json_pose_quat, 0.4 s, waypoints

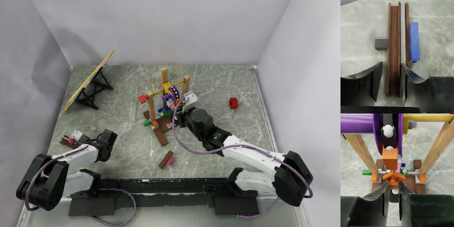R 286 -57 207, 84 49 -24, 50 -86 0, 14. L 175 386 27, 37 81 -45, 92 -40 2, 35. Camera -180 -11 963, 51 -2 -86, -1 -100 1
{"right": {"position": [0.286, -0.057, 0.207], "rotation": [0.160, -0.761, -0.205, -0.595], "gripper": 0.014}, "left": {"position": [0.175, 0.386, 0.027], "rotation": [0.280, -0.710, -0.469, -0.444], "gripper": 0.035}}

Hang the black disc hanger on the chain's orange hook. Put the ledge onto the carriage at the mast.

{"right": {"position": [0.284, -0.058, 0.203], "rotation": [0.156, -0.764, -0.208, -0.591], "gripper": 0.000}, "left": {"gripper": 0.036}}
